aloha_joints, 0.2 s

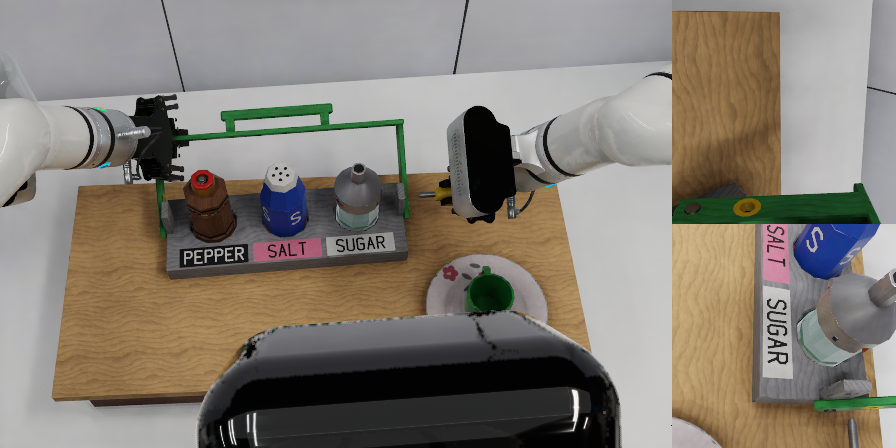R joints 57 77 -154 -65 -83 -33 117, 471 -134 158, 34 35 -87, 93 2 37, 14. L joints -45 -99 93 55 125 54 89, 549 176 186, 53 -33 -78, 83 2 56, 6. Camera -26 35 971, 50 -4 -87, -7 -100 0
[-0.783, -1.732, 1.624, 0.967, 2.188, 0.945, 1.548, 0.10, 1.001, 1.349, -2.688, -1.137, -1.456, -0.567, 2.049, 0.23]

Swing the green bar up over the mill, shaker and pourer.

[-0.557, -1.781, 1.664, 1.278, 2.333, 0.829, 1.482, 0.00, 1.001, 1.349, -2.688, -1.137, -1.456, -0.568, 2.048, 0.00]
